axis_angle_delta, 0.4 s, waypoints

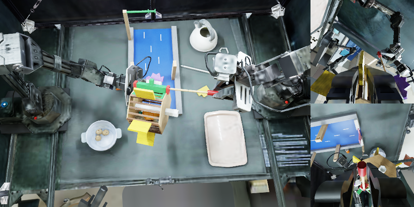R -85 -152 337, 9 54 -84, -98 21 3, 13. L -38 13 224, -36 -92 15, 59 -10 80, 6. Camera -316 27 970, 32 -1 -95, -6 -100 -1

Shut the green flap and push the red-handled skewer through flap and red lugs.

right position: -0.1 0.5 0.7; rotation: -0.97 0.11 0.23 1.9; gripper: 1.0
left position: -0.2 0.4 0.5; rotation: 0.43 -0.31 0.85 2.5; gripper: 0.0
